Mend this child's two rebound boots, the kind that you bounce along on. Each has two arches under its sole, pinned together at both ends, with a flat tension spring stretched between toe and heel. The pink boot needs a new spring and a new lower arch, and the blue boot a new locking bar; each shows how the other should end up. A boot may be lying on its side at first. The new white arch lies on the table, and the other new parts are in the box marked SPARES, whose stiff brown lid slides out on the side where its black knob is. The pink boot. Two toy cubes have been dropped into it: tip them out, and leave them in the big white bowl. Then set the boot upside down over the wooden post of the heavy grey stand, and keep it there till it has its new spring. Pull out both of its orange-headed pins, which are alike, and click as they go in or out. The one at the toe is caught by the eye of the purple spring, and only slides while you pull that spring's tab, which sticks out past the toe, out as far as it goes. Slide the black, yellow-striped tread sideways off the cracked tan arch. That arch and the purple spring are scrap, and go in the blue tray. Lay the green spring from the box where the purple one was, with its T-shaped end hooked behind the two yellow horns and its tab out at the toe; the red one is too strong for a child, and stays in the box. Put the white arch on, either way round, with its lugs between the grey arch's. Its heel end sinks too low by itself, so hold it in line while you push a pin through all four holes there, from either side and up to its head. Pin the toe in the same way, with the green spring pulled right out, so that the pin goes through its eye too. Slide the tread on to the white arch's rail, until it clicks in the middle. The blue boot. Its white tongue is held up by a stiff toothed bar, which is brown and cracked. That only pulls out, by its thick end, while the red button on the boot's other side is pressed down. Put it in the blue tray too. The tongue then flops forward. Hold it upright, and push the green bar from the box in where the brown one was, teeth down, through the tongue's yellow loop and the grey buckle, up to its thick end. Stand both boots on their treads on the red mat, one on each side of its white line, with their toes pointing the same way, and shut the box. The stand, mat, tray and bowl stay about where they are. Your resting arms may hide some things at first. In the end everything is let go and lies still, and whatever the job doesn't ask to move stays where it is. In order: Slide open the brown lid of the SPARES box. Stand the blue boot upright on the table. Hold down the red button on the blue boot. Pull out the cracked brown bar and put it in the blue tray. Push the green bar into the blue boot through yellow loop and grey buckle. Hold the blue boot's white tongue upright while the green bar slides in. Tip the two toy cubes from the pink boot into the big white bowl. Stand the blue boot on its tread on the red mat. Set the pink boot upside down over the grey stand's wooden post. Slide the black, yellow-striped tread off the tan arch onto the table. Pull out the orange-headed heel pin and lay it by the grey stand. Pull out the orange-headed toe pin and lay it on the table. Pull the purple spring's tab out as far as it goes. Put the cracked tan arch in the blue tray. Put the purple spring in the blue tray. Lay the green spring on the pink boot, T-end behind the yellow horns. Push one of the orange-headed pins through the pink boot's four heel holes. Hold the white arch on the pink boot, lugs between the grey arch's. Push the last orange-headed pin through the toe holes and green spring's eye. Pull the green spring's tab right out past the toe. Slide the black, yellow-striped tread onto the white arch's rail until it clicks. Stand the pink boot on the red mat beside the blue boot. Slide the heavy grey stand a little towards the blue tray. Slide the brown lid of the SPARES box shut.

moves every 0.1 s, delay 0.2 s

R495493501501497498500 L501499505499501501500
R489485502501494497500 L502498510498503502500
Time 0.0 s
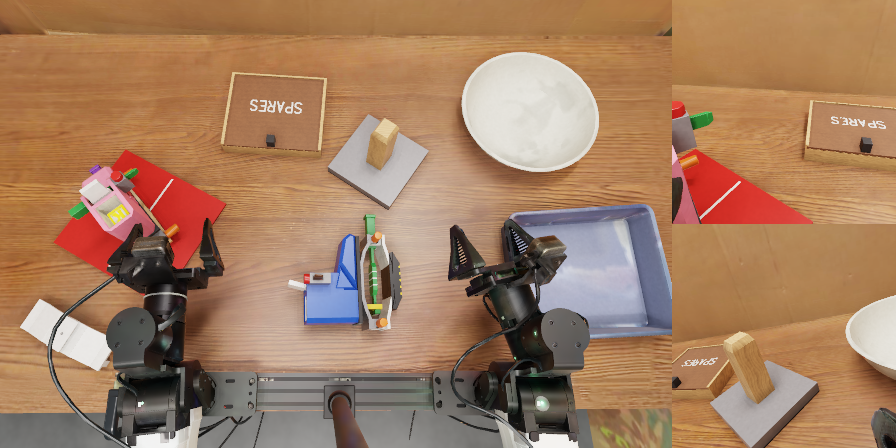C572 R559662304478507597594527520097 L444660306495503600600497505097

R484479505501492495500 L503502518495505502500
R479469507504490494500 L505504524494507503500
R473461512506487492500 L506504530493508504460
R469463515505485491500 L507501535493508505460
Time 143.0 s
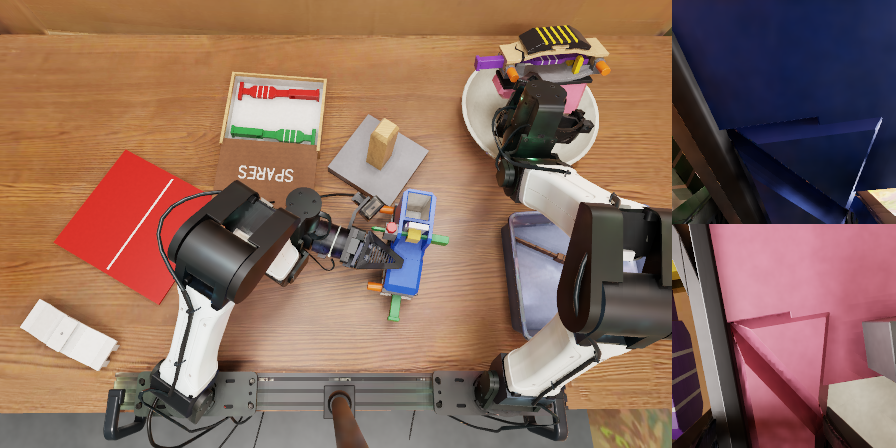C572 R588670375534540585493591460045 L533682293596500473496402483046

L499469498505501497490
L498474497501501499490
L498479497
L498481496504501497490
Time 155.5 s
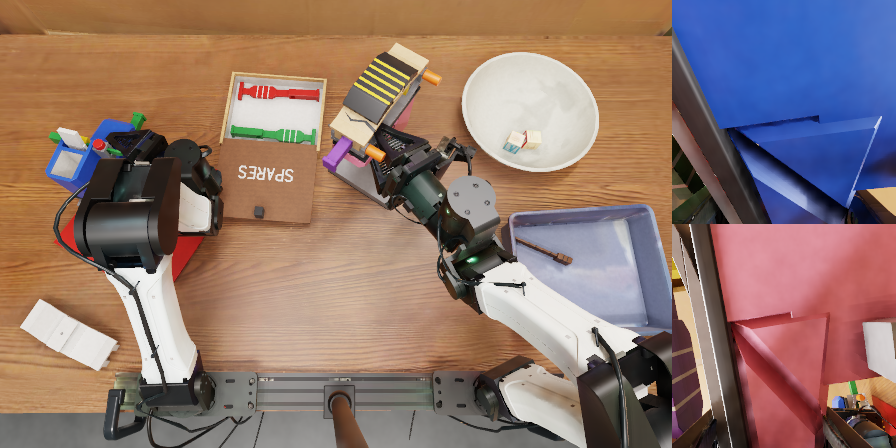C572 R514645333442509581494599485045 L403679350406500533506402518046

L502503501
L502503501
L503501501
L503499501
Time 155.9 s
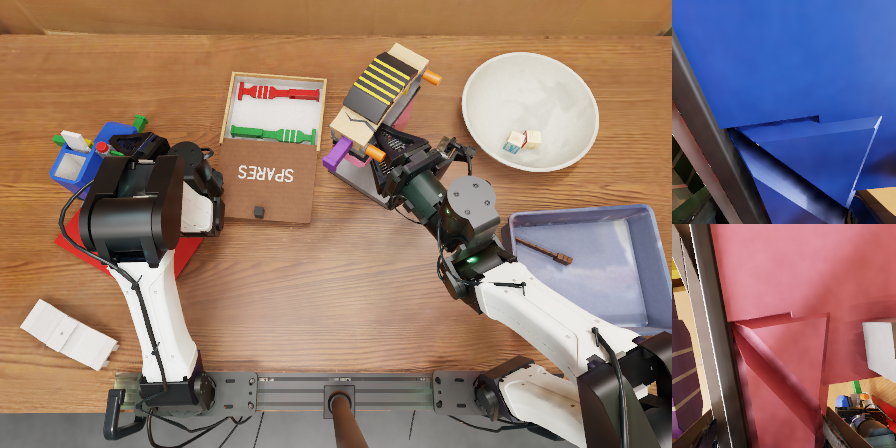C572 R514645333442509581494599485045 L403680350406500533506402517046

L502499501
L502499501
L502499501
L502499501
hold
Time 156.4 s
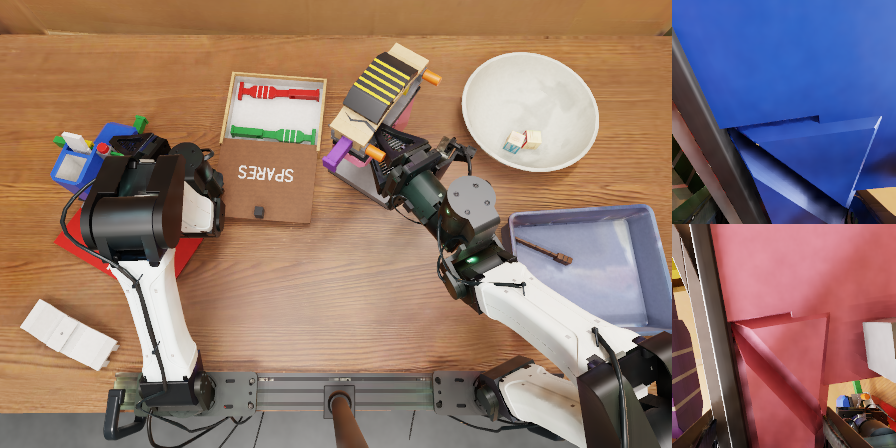C572 R514645333442509581494599485045 L403681350405500533506402517046

hold
hold
L500499500499500500527
L500499500499500500527
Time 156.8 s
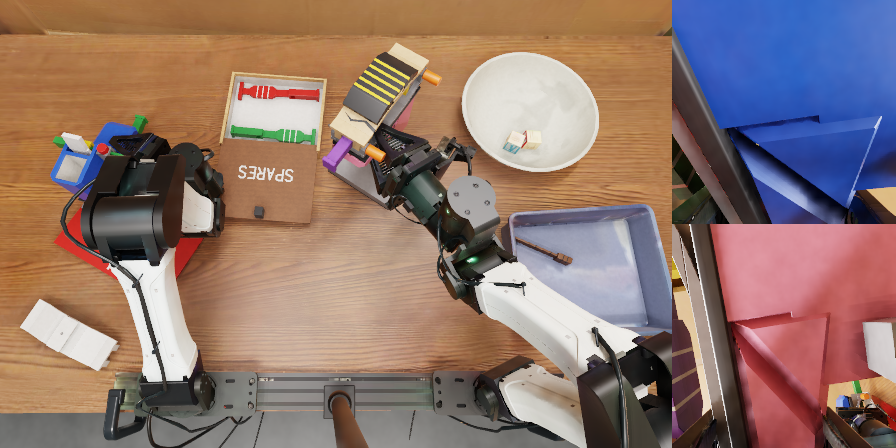C572 R514645333442509581494599485045 L402681350405500532506401515046

L500500500499500500523
L501501498
L501502498
L501502498
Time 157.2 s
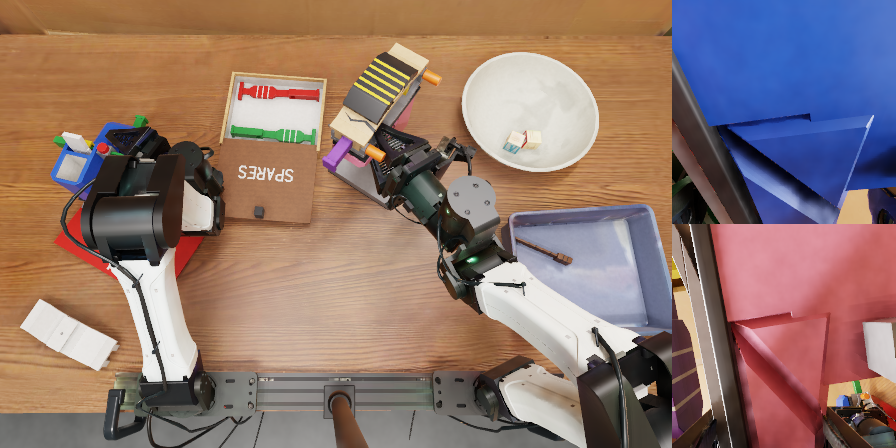C572 R514645333442509581494599485045 L402680351405499532506401514071

R503505502500501501490 L501508495497500499500
R506510503501501502490 L502515492495500499500
R504512502 L503515491495500499500
R503517499499500501490 L504514491495500499500
R501517497 L509505490498500499507
R501513496 L513497489501499499507
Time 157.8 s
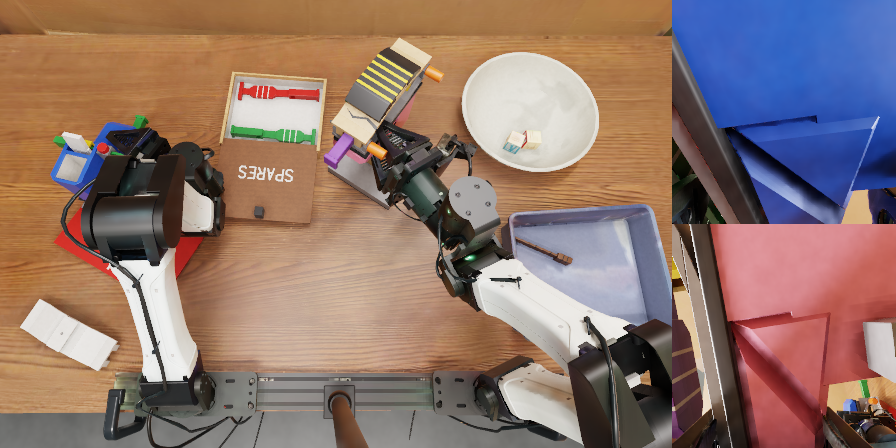C572 R515645334443505582492599489045 L403680350405500532506401515072

R501510496 L518498486
R501508497 L518499486
R502508497 L516498487
R502508497 L509497489
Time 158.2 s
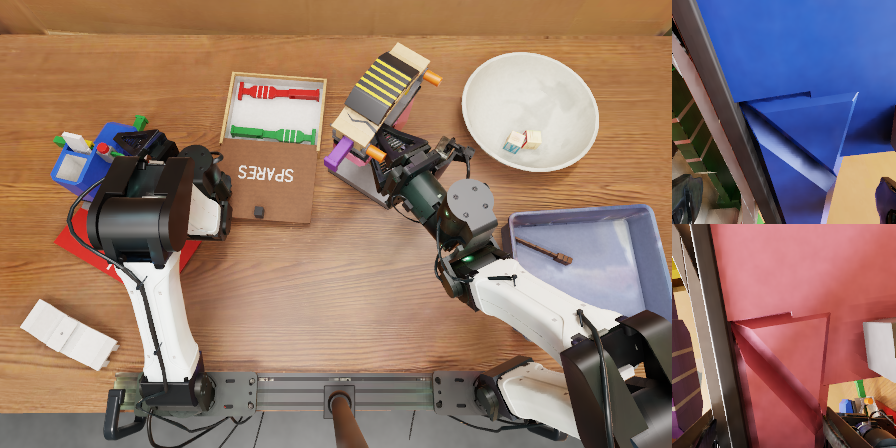C572 R515647334442505582492599488045 L407681349405500533505401516078

R501507497 L507498491
R501505498 L507498493
R500502499 L509499494501500500500
L510499494
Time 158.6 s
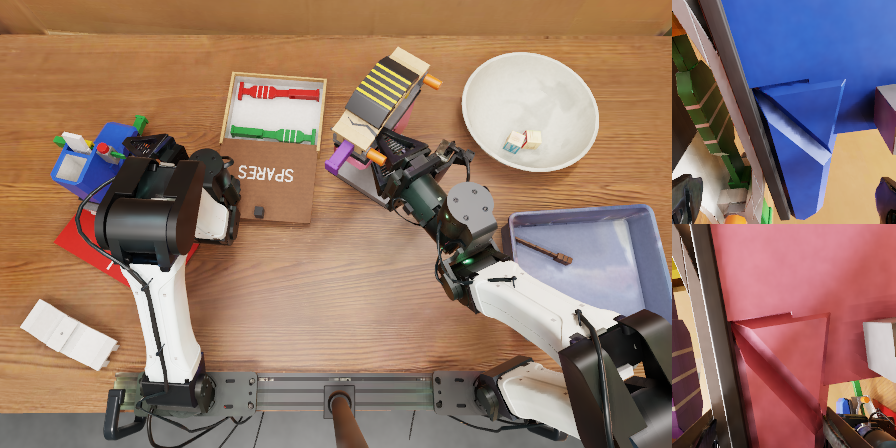C572 R515648333442506581493599487045 L411681347405500532505402517078

L509501494
L509502494498500500500
L506502494
L503502495
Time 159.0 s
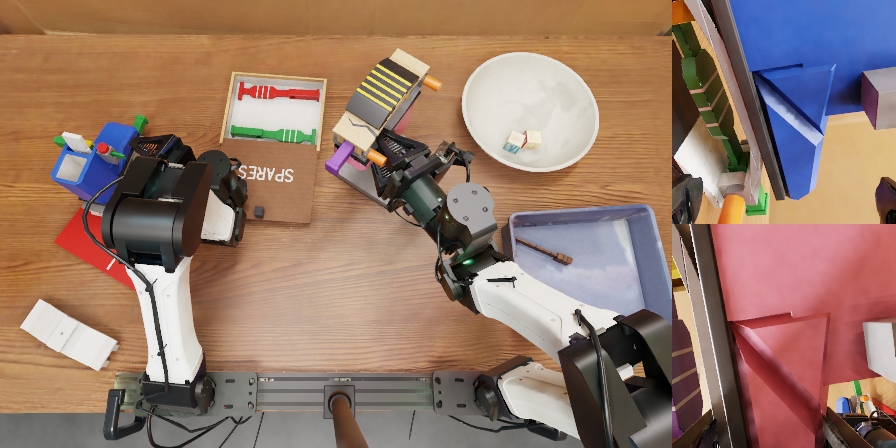C572 R515649333442506581492599487045 L414680346405500532505401515078

L501501495
L500501495
L500501496
L500501496
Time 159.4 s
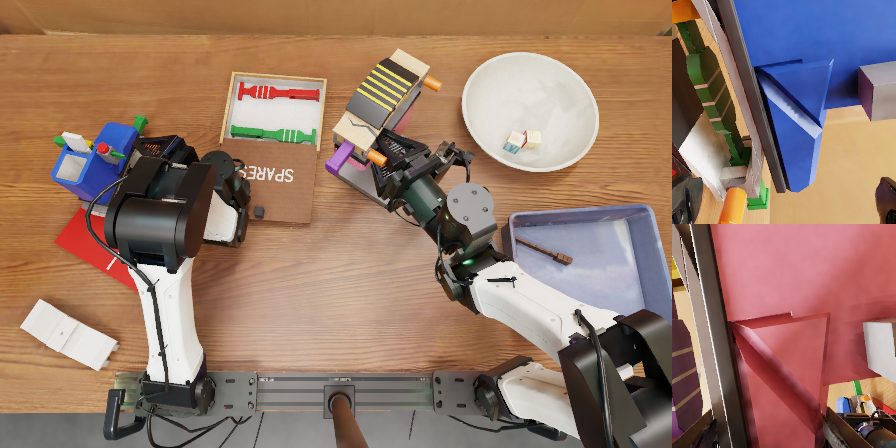C572 R515649333442506581492599487045 L415680346405500532505401515078

L500500497
L501499498
hold
hold
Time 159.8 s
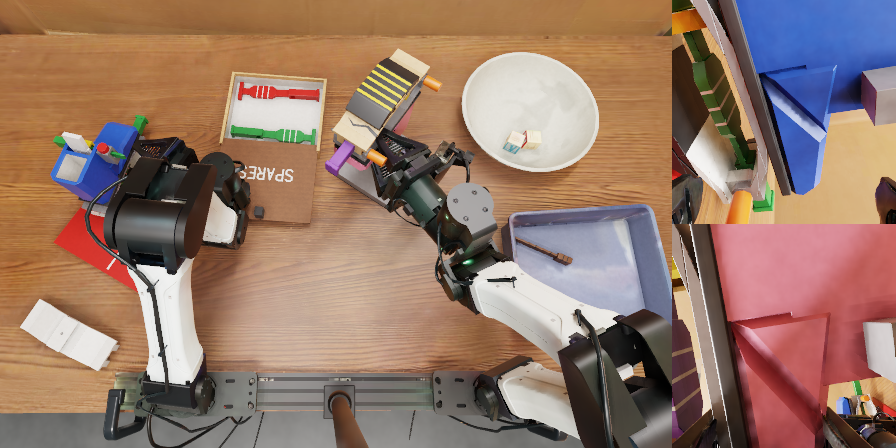C572 R515649333442506581492599487045 L415681345405500532506402517078

hold
hold
R498500499500499500490
R495500498
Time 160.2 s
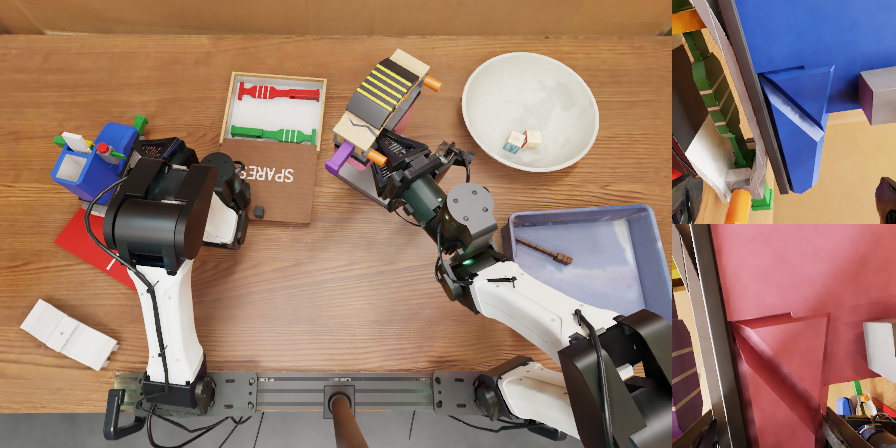C572 R515649333442506581492599487045 L415680345405500532505401516078

R496500498
R497500499
R497499499
R497499499
R497499499
R497499499
R498500499
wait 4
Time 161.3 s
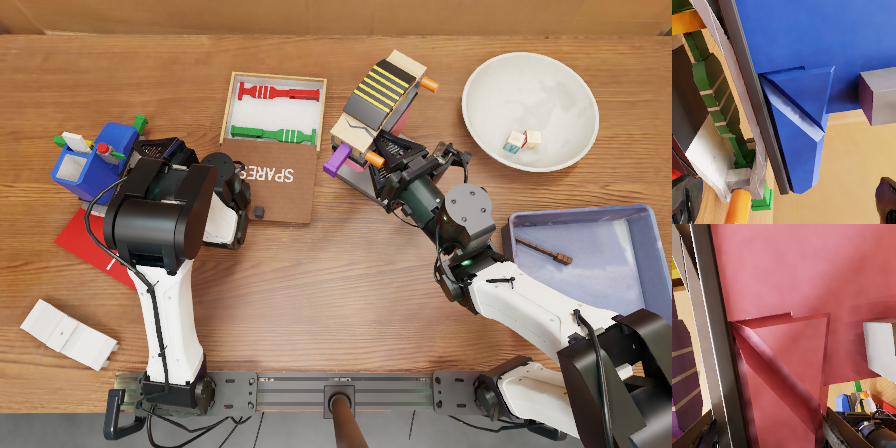C572 R514649332441506581492599486045 L415680345405500532505401516078

R502500502
R504500504
R504499503
R504498503
R503497502
R503498502
R503498503
R503498502
R503498502
R502498502
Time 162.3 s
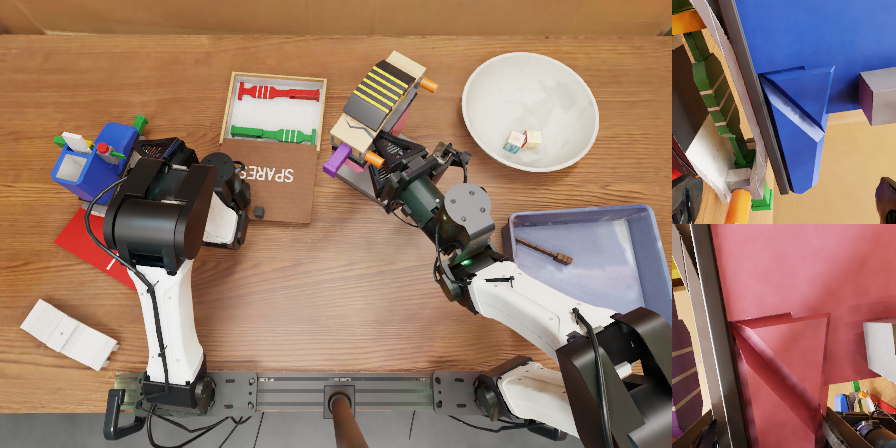C572 R514649332441507581492599486045 L415680345405500532505401516078

R501498501
R500498501
R500498500
hold
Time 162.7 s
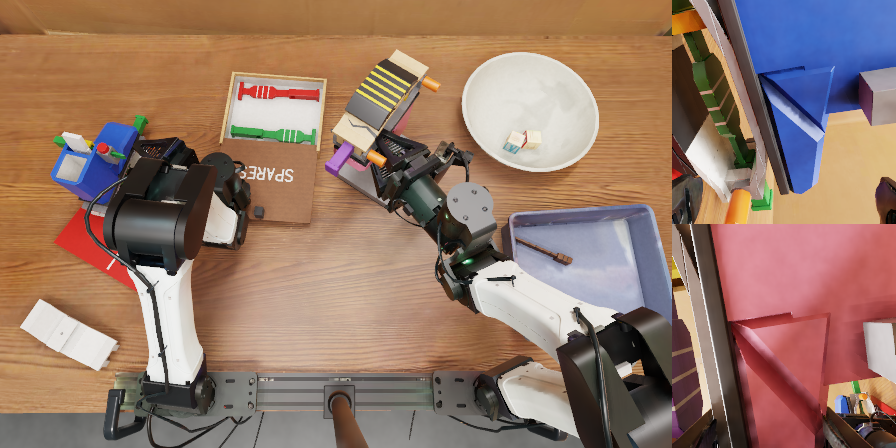C572 R515649333442507581492599486045 L415680345405500532505401516078

hold
R500498501
hold
hold
hold
R499498500
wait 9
R497501499501499499490
R493503496502498498490
R494507497500498499490
R494513497499498500490
R496519497497499499490
R497524497496499499490
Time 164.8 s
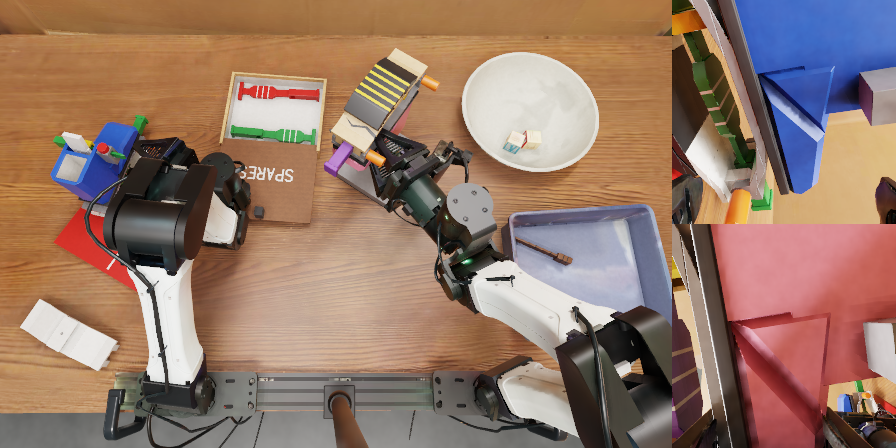C572 R514649333441505581491599488045 L415680345405500532505401516078

R498527495496499498490
R498531494495499498490
R499537493493499498490
R500545492492499497490
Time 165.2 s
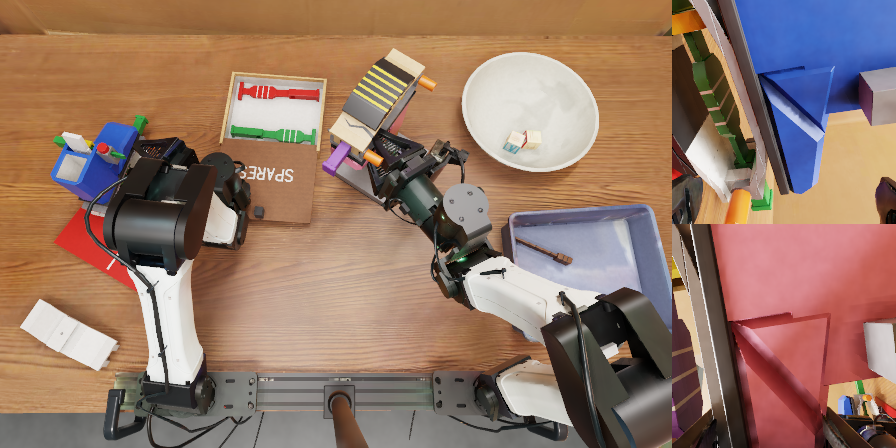C572 R514650334441503581490599490045 L415680345405500532505401516078

R500552490490499496490
R501560490487499495490
R501567489485499494490
R501573488483499494490
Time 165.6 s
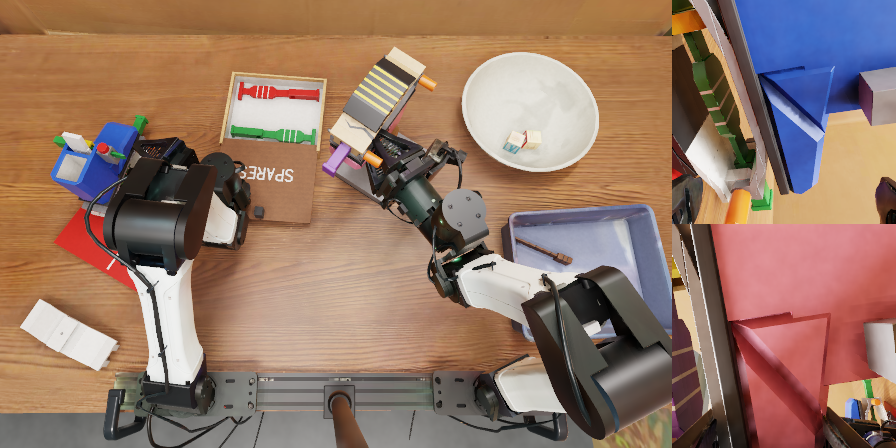C572 R513650334441496580488599496045 L415680345405500532505401516078

R502572488481499493490
R503571488478499492490
R504576488477499492490
R504574487477499493490
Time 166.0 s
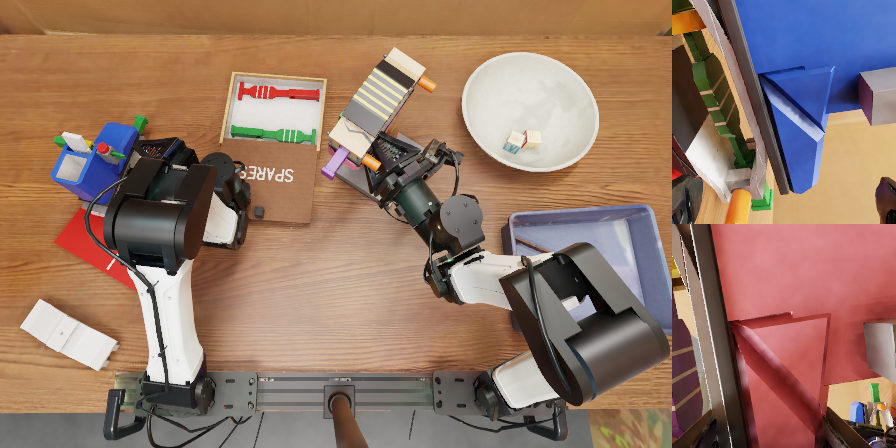C572 R513651335441490580487599502045 L415680345405500532505401516078

R504576488476499492490
R504573488476500492490
R504573488476500492490
R504573488475500493490
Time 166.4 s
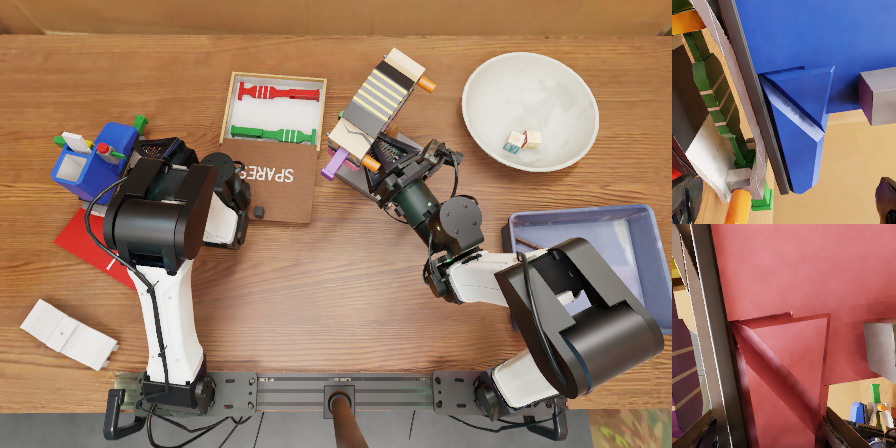C572 R512651334440489580487599504045 L415680345405500532505401516078

R505573488475500493490
R505573488475500493490
R505573488475500493490
R505573488475500493490
R505573488475500493490
R505573488475500493490
R505573488475500493490
R505573488475500493490
R500500500500500500490
hold
R500505500
R500506500
R504494498496500499490
R508481496494501499490
R507485494492501499490
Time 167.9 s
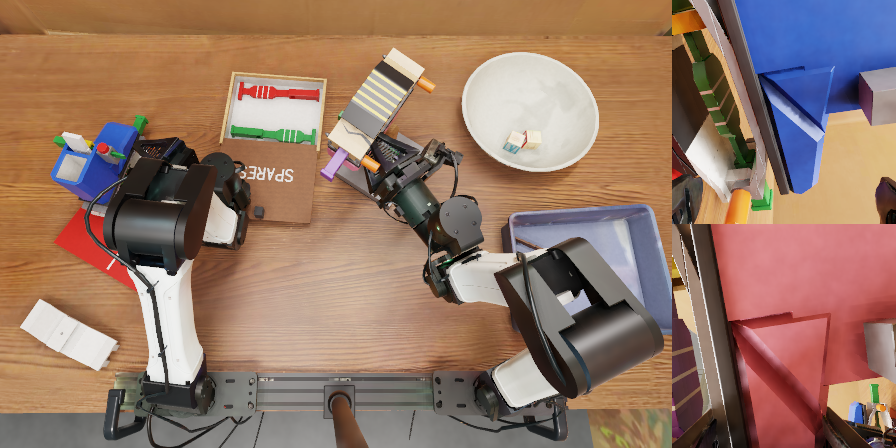C572 R512651335440490580488599503045 L415680345405500532505401516078

R507490495493501499490
R506498498492501499490
R505502499491501498490
R504498500494501499490
